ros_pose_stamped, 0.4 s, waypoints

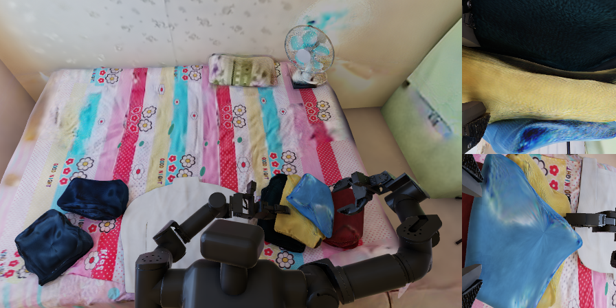R 397 -439 202, -1 61 -79, 100 2 0, 82. L 365 -238 106, -2 -90 -44, 0 -44 90, 63. Camera -110 10 1296, 57 1 -82, 2 -100 1
right_pose: {position: {x: 0.3968, y: -0.4392, z: 0.2022}, orientation: {x: -0.662, y: -0.675, z: -0.228, w: 0.231}}
right_gripper: {position: 0.0824}
left_pose: {position: {x: 0.3649, y: -0.2383, z: 0.1065}, orientation: {x: 0.848, y: -0.006, z: -0.006, w: 0.530}}
left_gripper: {position: 0.0635}

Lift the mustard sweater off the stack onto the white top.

right_pose: {position: {x: 0.3967, y: -0.4394, z: 0.2023}, orientation: {x: -0.659, y: -0.679, z: -0.226, w: 0.232}}
left_pose: {position: {x: 0.3605, y: -0.2293, z: 0.1081}, orientation: {x: 0.848, y: -0.009, z: -0.006, w: 0.530}}
left_gripper: {position: 0.0232}
